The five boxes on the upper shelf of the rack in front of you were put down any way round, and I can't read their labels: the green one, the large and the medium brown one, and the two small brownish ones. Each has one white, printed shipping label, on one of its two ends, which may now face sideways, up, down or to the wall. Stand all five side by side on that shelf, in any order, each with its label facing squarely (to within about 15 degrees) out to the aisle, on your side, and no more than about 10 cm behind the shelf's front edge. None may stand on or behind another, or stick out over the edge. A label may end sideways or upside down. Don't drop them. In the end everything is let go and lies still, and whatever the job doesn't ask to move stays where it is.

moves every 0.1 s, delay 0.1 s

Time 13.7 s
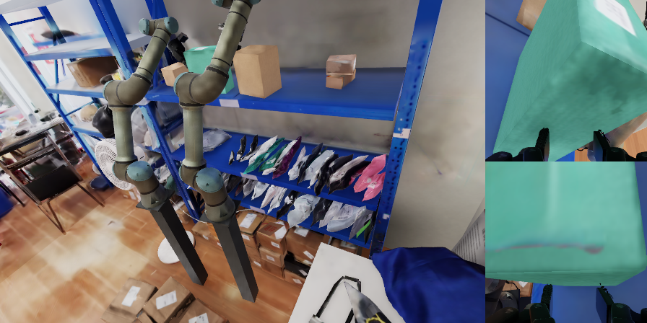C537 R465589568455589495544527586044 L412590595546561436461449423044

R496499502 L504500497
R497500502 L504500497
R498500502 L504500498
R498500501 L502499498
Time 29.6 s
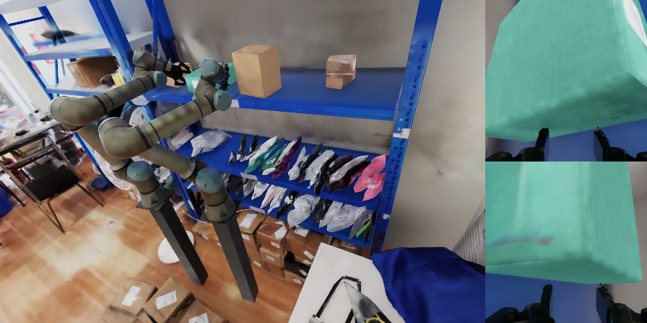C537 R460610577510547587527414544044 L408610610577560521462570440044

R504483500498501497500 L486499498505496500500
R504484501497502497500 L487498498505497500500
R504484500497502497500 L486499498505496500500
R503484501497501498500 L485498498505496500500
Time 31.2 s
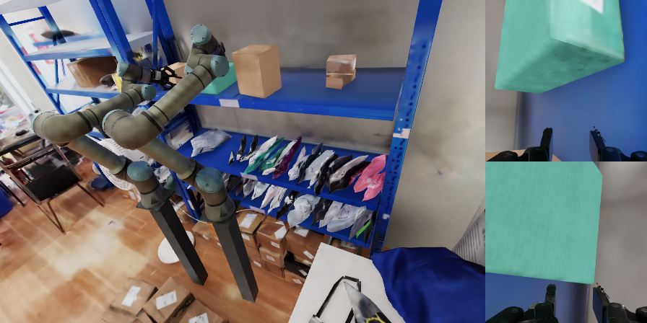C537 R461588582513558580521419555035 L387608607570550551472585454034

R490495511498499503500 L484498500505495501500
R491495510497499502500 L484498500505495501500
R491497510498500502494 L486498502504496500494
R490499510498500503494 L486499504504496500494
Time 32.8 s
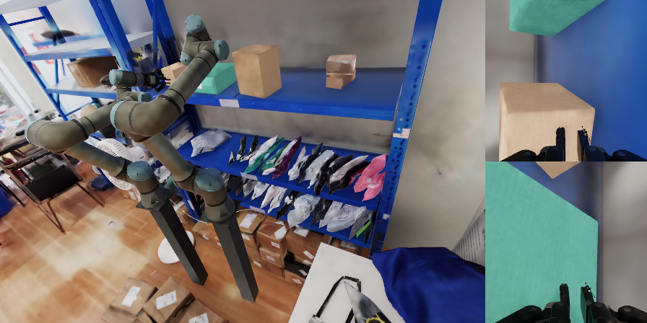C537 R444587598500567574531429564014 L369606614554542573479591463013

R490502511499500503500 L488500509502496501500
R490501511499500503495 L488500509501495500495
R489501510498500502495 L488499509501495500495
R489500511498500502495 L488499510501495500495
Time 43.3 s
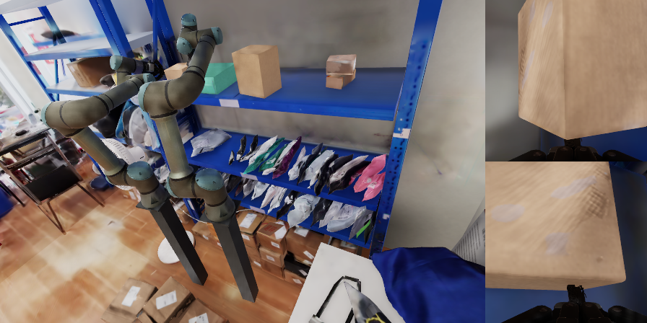C537 R408602632476585547546467582000 L363601639554549568476587457000

R499500503 L502501499
R499500503 L502501499
R499500504501498499500 L501501496499497500500
R499499505502495498500 L500501492498494500500
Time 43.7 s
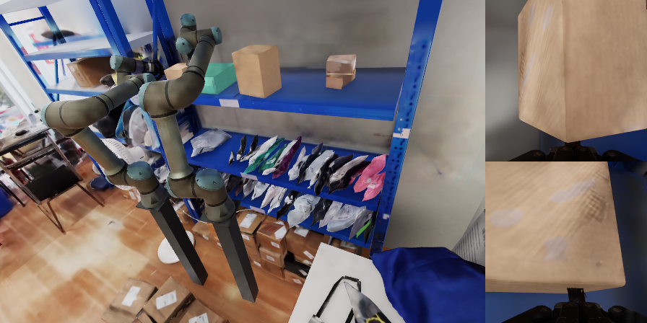C537 R407602632476585548546467582000 L363600639554549568476587457000

R499499507503491497500 L499501487497491500500
R499498508504489497500 L499500485497489500500
R499499508503490497500 L499500487497490500500
R498499507503490498500 L499500487497490500500
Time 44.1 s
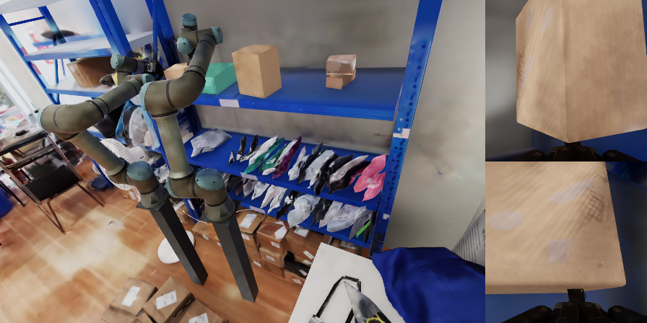C537 R407601634474584548535462586000 L362600635546551573481585451000

R498500508504489498500 L500501486497490500500
R498500507504490498500 L501500486497490500500
R498500507504490497500 L501500486497490499500
R497500508504489498500 L501501486497489499500
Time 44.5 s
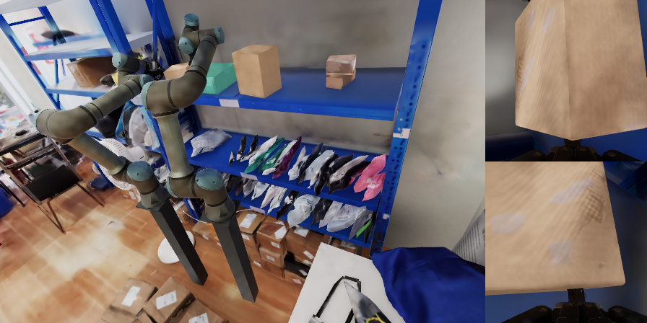C537 R406601636470582548523457588000 L362600630536554576488583446000

R496499507504489498500 L501501487497490499500
R496499507504490499500 L502501487497490499500
R495499507504489498500 L502501486497489499500
R495500506504490499500 L503499486498490499500
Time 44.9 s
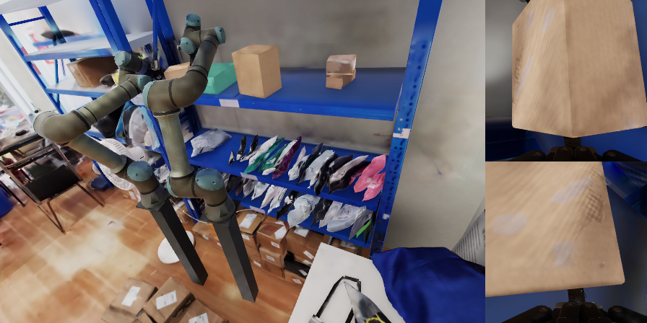C537 R405601638466581548511453588000 L362601626527557578495582442000

R495500506504489499500 L503500487497490499500
R495500506505489499500 L503501487497489498500
R495499507505489499500 L504500487497490498500
R494500506504490499500 L504499487498489498500
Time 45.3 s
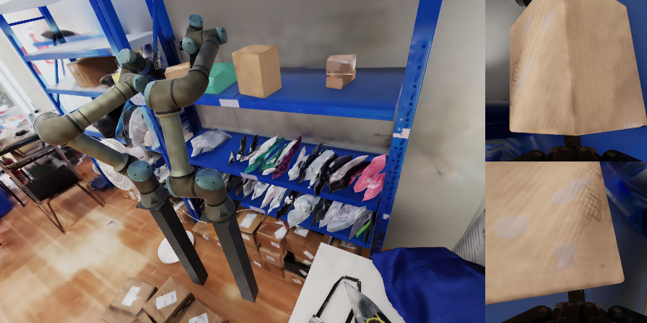C537 R403601640460579547498448586000 L363601621517559579505579439000

R493500507505489499500 L505499487497489498500
R493500505504489500500 L505499488498489498500
R492500505505489500500 L505499488498489498500
R492500505505488500500 L506499487498488498500
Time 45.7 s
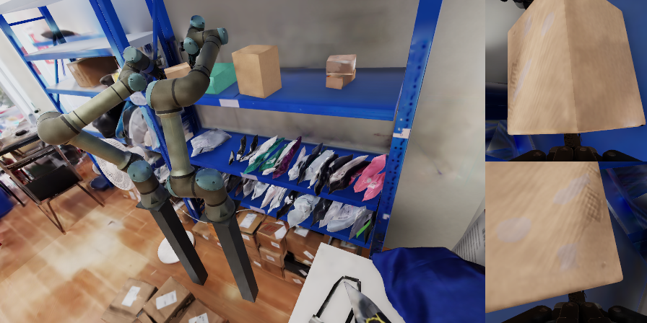C537 R400601642454576545484443581000 L365601615506562578517577438000

R492500505505489500500 L507499488498489498500
R492500505504489501500 L507499489498489497500
R492500504504489501500 L507500490498489497500
R491500504505489501500 L508500489498489497500
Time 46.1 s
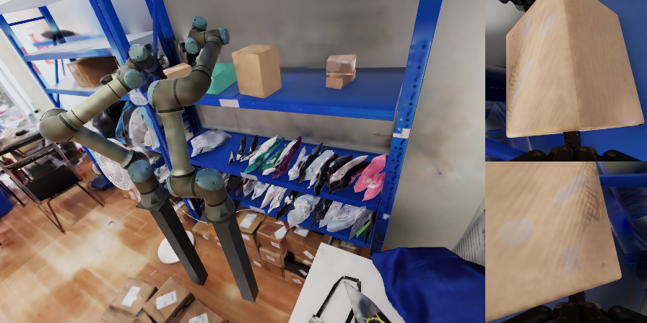C537 R397600643448574543475439575000 L366601612498563577526575439000

R495500503503493501500 L505500494499493499500
R495500502503494501500 L505500494499493499500
R495501502503493501500 L505500495499493498500
R493501502503491501500 L507500493499492497500
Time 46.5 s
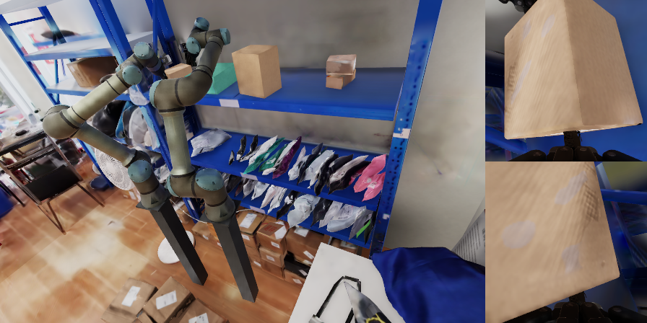C537 R394600644442571540467434568000 L369601608490565575536573442000

R494501503502492501500 L506500494499492498500
R495500502502494501500 L505499495499494499500
R495500502503495501500 L505500496499494499500
R495501501502495501500 L505500496500495499500
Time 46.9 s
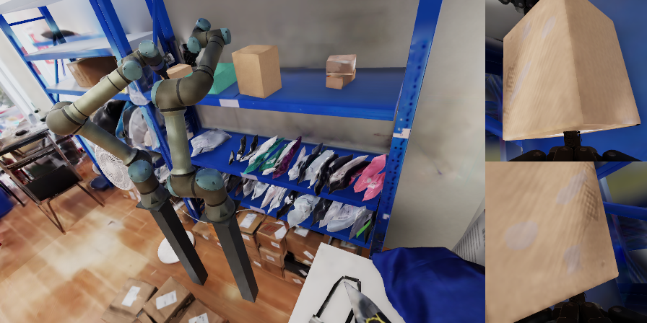C537 R391600644437569537461432562000 L370601606485567573543571444000

R495502501502494501500 L505500496500494498500
R495501501501495501500 L505500496500495499500
R495501501502495501500 L504500497499496499500
R496501501501496501500 L505500497499496499500
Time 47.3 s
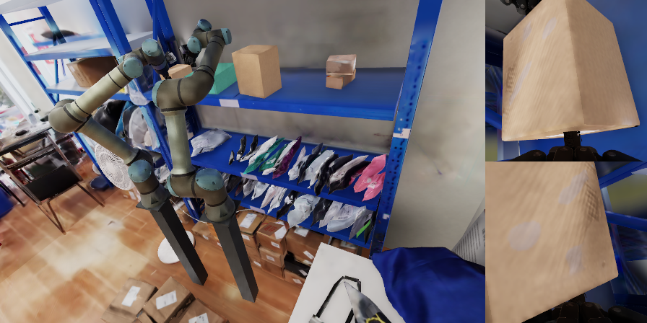C537 R390600644434567534458430558000 L371601605481567572548570447000

R496501501502496501500 L504500498499496499500
R497501501501497501500 L504500498500496499500
R497500501501497500500 L503500498
R498501501 L502500498500498499500
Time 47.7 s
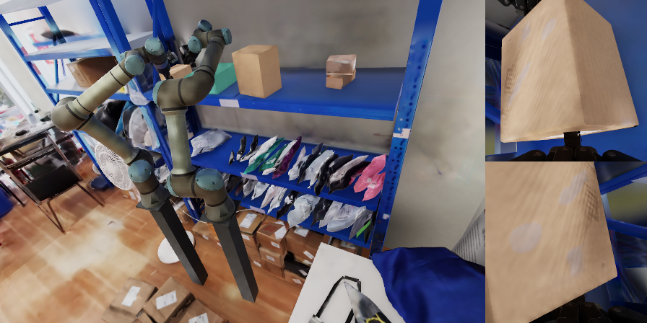C537 R388600644432566533457428554000 L373601604478568570551569449000

R498501501501498500500 L502500499
R498501501501498501500 L503500499500498499500
R497501501501497501500 L503501498500497499500
R498501501501497501500 L503500498500497499500
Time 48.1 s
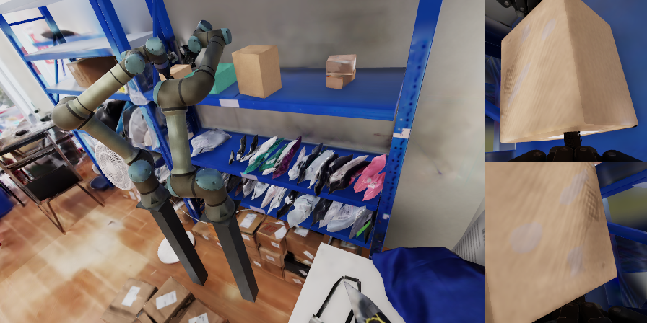C537 R387600644431565531455427552000 L373601603477568570553569451000

R498501501501497501500 L503500498500497499500
R498501500 L504500498499498499500
R498501501500498501500 L504501498499497499500
R498501500501497500500 L503501499
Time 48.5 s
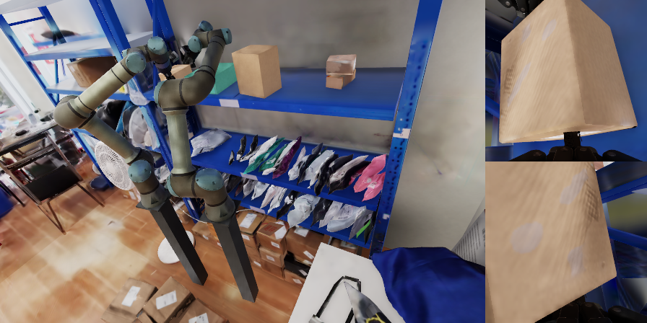C537 R386600644429564529454426550000 L374601602475569569556568452000

R497500501501497500500 L502501499500497500500
L502500499
L502500499
hold
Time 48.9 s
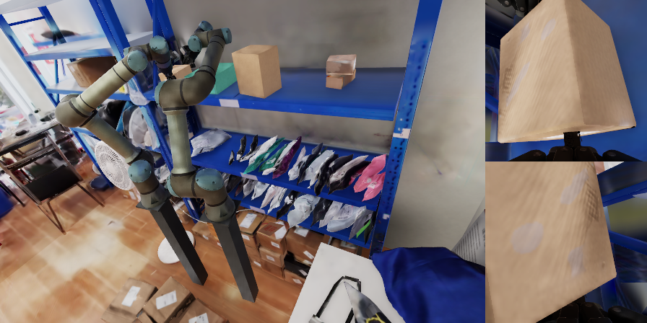C537 R385600644428564528453426548000 L375601602474569568558567454000

hold
R503500504 L499500497
R505500507 L496499493
R507499510 L494499490
R507499510 L493499490
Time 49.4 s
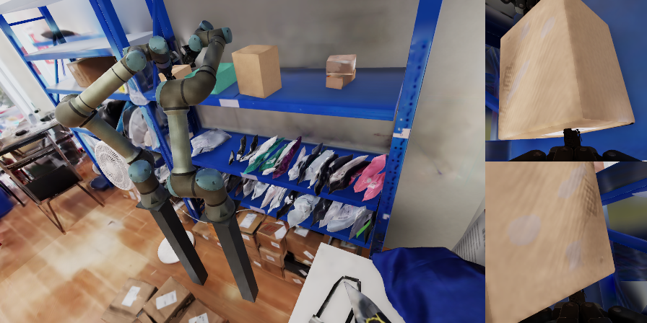C537 R386600645428564528453426548000 L374601601474569568557567454000

R507494509502500501500 L494496491496503499500
R507490508504499501500 L494493491493506498500
R507487507504499501500 L495491491491508498500
R505486504504500501514 L496491494491508498514
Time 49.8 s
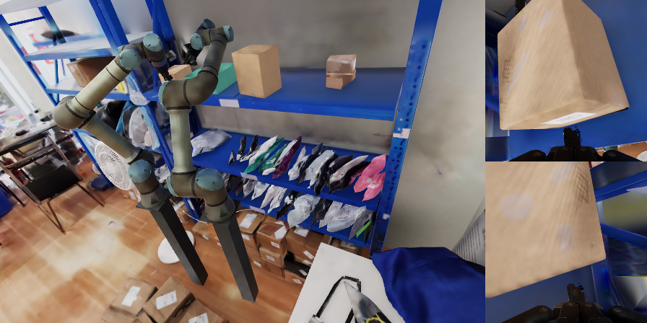C537 R388597649427562529453424545000 L372599597478573565556564447000

R504486501503501501510 L499490497490509498510
R503485499503501500509 L500489500490509498508
R503483498503502500511 L501489500491510499510
R502483497502502500513 L501489501491511498514
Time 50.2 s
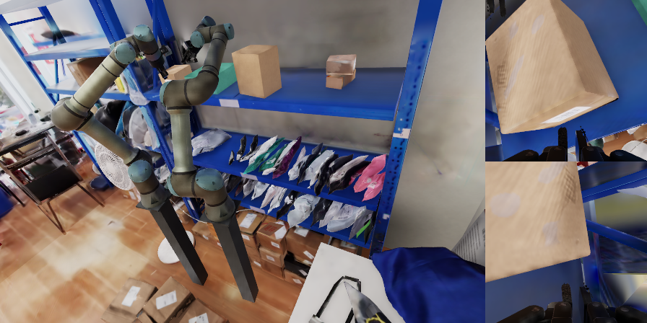C537 R389592649427560532454422543010 L372595596487581558551555434010

R502484498502502500514 L501490501491511498514
R501484496502501500518 L501490502491511498516
R501487495501502500514 L501489502491511498514
R500487494501502500514 L501490502492510498512
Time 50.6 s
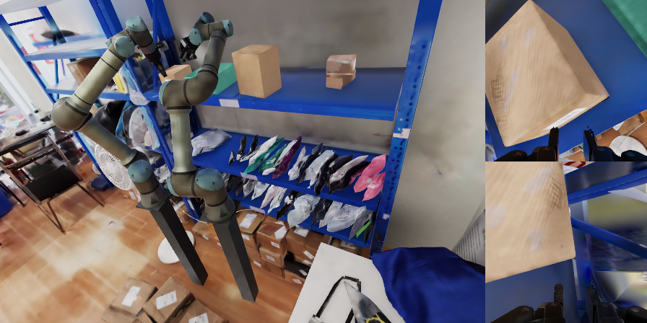C537 R389588649427560534455421542024 L373592596496586550543547423025

R499487492 L501490501492511497500
R498488490500501500500 L502489501492512497500
R497490491 L501490502493511497500
R497491491498502500500 L502490502493511497500
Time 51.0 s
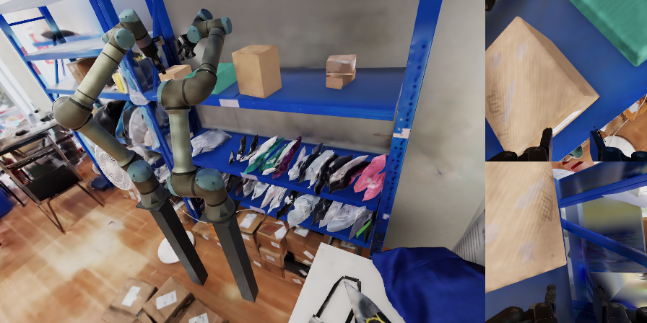C537 R388583645428559536456421542038 L373587597507592540530536412037

R496490489 L501490502492512496500
R497490489 L501490501493511496500
R498494494 L500496501496505498500
R500499498
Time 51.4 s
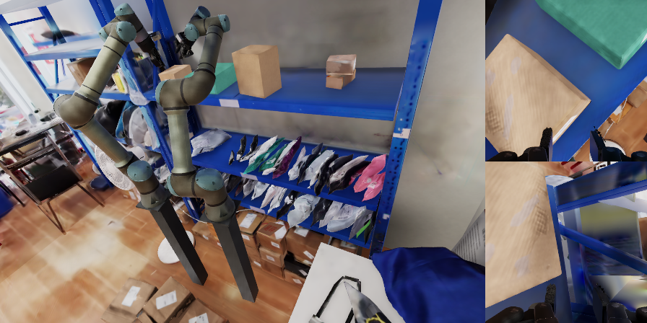C537 R387580642428560536457421544038 L374584598516594531520527406037

hold
hold
hold
hold
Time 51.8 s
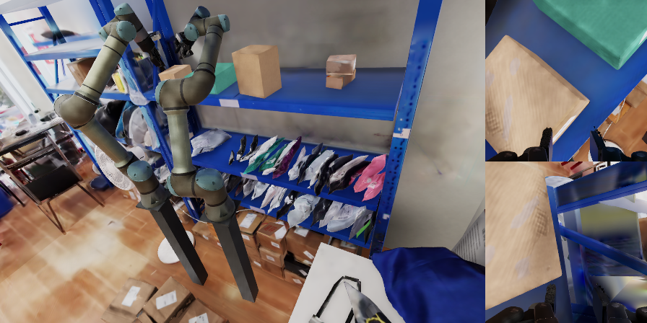C537 R387580642428560536457422544038 L374584598517594530519526405037

R514500500500502498500
R549505500501506493500
R601510496501512485500
R649514484500516477500
R608510485499512484500
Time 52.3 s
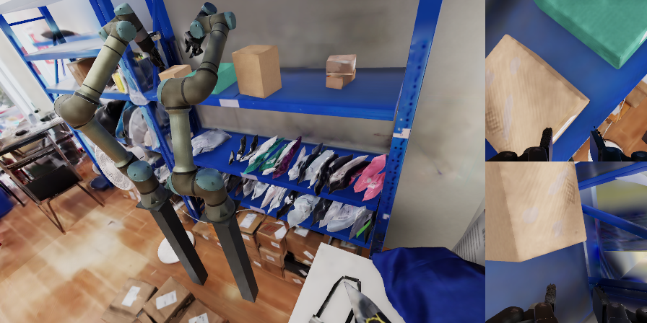C537 R411582641440568543452427548038 L374584598516594530519526405037

R625510469497513481500
R654510443493516476500
R635508448494514479500
R629504428491514480500
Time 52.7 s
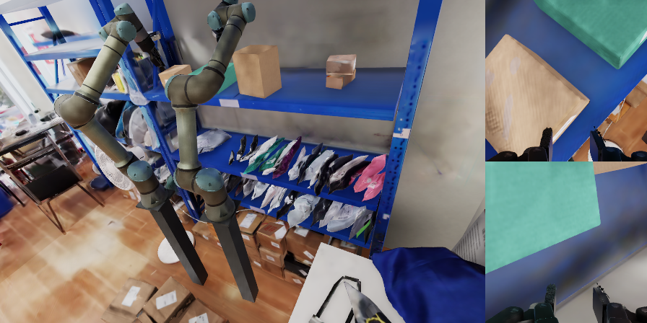C537 R463586628470583548444444561038 L374584598516594530519526405037

R639502400486515478500
R621502411488513482500
R599499404486512485500
R592495389484512486500
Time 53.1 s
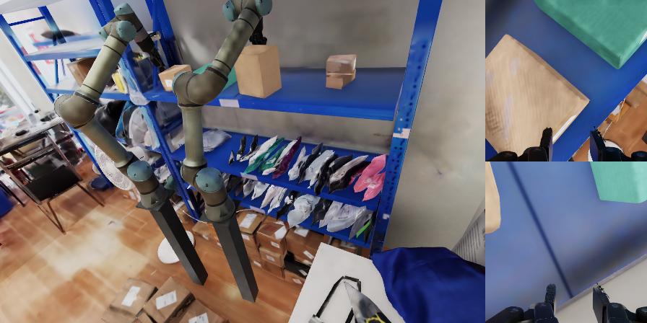C537 R508587598499593538445468577038 L374584598516594530519526405037

R578495403485511488500
R553494417487508491500
R540494425489507493500
R540494424489507494500
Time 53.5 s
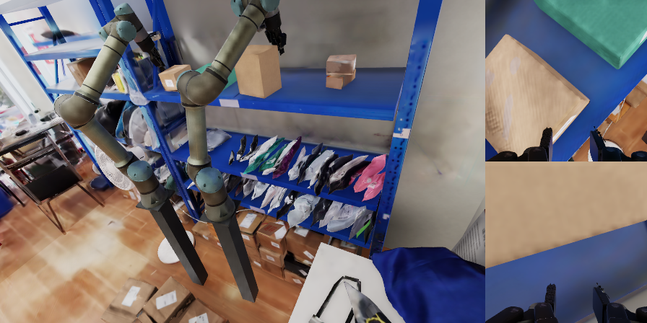C537 R531585569514596523451487586038 L374584598516594530519526405037

R514497467495503498500
R503500492
hold
hold
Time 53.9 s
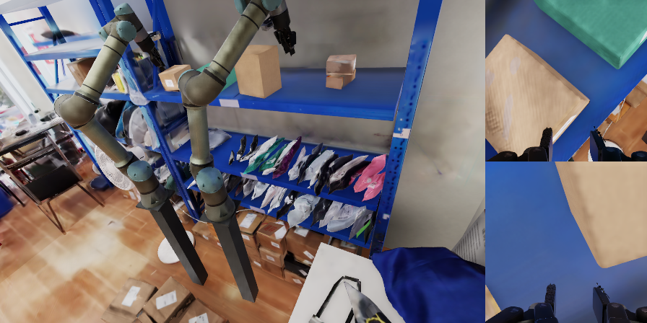C537 R541584550521597512456498590038 L374584598516594530519526405037

hold
L510501500500503499500
L535503501499510495500
L572505501499520490500
L605508497498529485500
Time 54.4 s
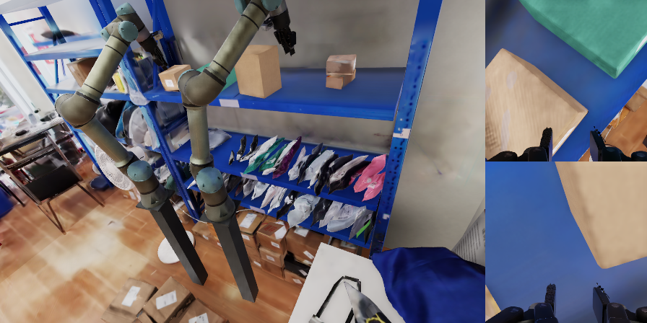C537 R541584550521597512456498590038 L381584598522593528513525404037

L627507488499537481500
L638506476500542478500
L638503464502544477500
L629501454504544476500
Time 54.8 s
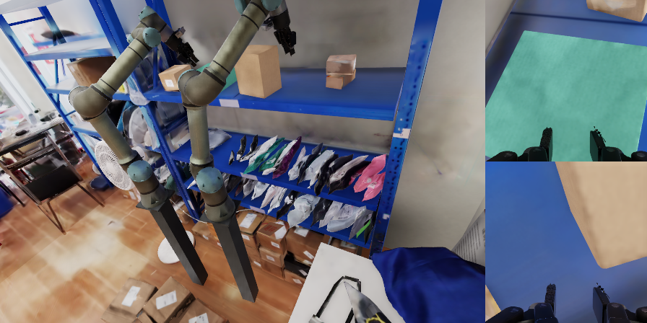C537 R541584550521597512456498590038 L421586595550586513480526405037

L611499448505541477500
L589499448505535478500
L564499456504527483500
L538500470502517489500
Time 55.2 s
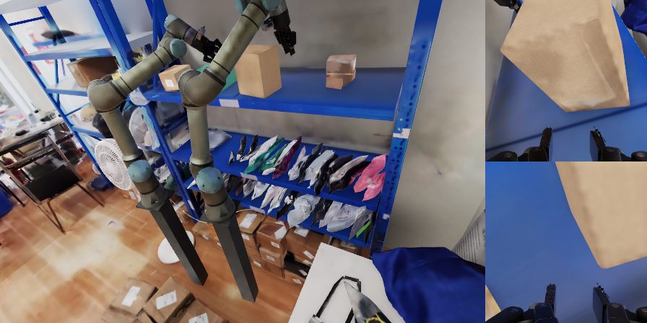C537 R541584550521597512456498590038 L464585578573567484445543428037

L516501486501508496500
L504500495
hold
hold
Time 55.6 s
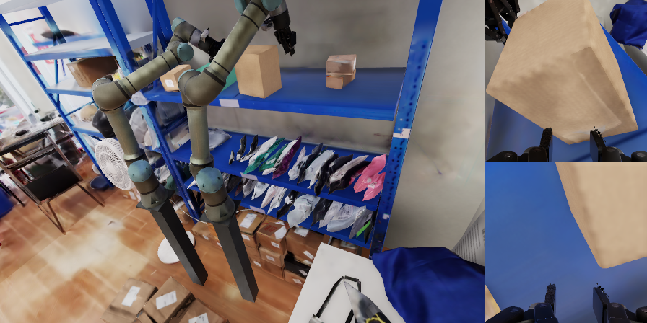C537 R541584550521597512456498590038 L473585571575561475440549437037

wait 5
R499502497506502505500 L502503500
R499504494512503510500 L503505500
R497506491516504514500 L504507499
R497506491515504514500 L504507499
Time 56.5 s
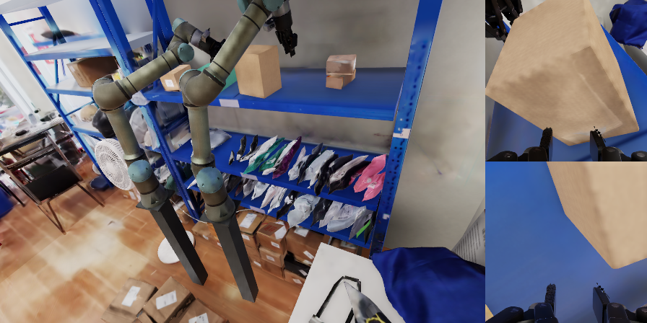C537 R541585549514597521459486590038 L474586571575561475439550438037

R496506491515504514500 L505507499
R496506491516504514500 L504508500
R494507490516503514500 L504508499
R493507490516503513500 L504508499
